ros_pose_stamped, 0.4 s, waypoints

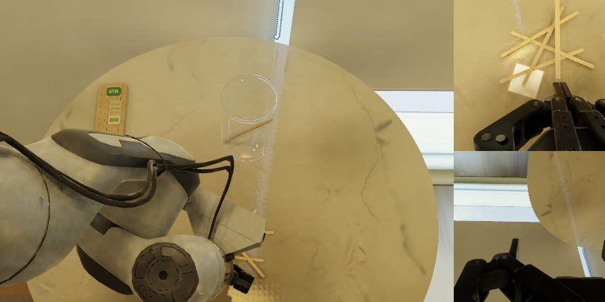R 342 -362 376, 45 1 -89, -1 100 1, 88. L 298 6 74, 35 -17 -92, -48 -88 -1, 4. Camera -3 -2 958, 51 0 -86, 0 -100 0
right_pose: {position: {x: 0.3419, y: -0.3616, z: 0.3762}, orientation: {x: -0.004, y: 0.972, z: 0.004, w: 0.233}}
right_gripper: {position: 0.0876}
left_pose: {position: {x: 0.2975, y: 0.0061, z: 0.0743}, orientation: {x: 0.950, y: -0.243, z: 0.193, w: 0.042}}
left_gripper: {position: 0.0038}

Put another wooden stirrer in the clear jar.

left_pose: {position: {x: 0.3408, y: 0.0069, z: 0.1650}, orientation: {x: 0.993, y: -0.054, z: 0.108, w: -0.006}}
left_gripper: {position: 0.0000}
